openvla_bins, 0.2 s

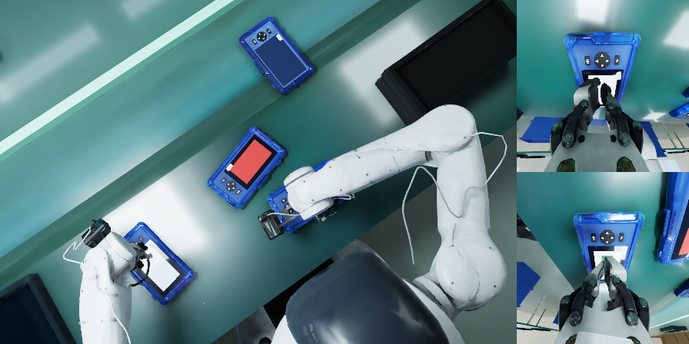R 112 82 1373, 1 16 99, -50 -85 14, 0. L -314 222 1359, 3 13 99, 69 -72 8, 0. Camera 1445, 0 -14 -99

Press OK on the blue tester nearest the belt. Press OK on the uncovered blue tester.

129 131 128 130 127 125 0 125 130 128 127 125 130 0
